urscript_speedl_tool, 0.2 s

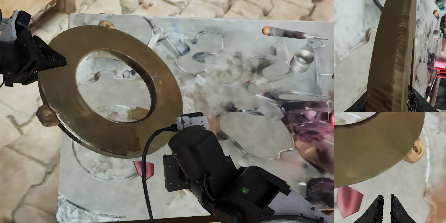R 111 652 326, -20 72 67, 97 3 25, 10. L -141 603 486, 74 56 38, 58 -81 7, 31. Camera 719, 12 83 54, 99 -14 0

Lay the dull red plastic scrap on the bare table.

speedl(in_tool([0.001, -0.002, -0.001, 0.00, 0.01, -0.01]), a=5) # right
rq_move(236) # right
speedl(in_tool([0.000, 0.000, 0.000, 0.00, 0.00, 0.00]), a=5) # left
rq_move(255) # left
